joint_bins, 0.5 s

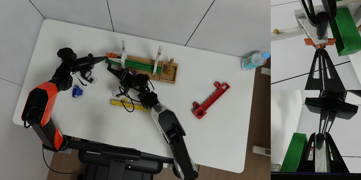R joints 44 134 -84 -51 31 -95, 397 132 131, 29 96 -2, 0 3 100, 13. L joints -7 111 -58 -36 -52 115, 444 170 139, 52 -83 -22, 0 26 -97, 3. Camera 163 -35 1047, 17 3 -98, 21 -98 1

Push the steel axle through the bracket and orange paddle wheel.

124 134 113 137 132 128 0 128 128 128 128 128 128 0
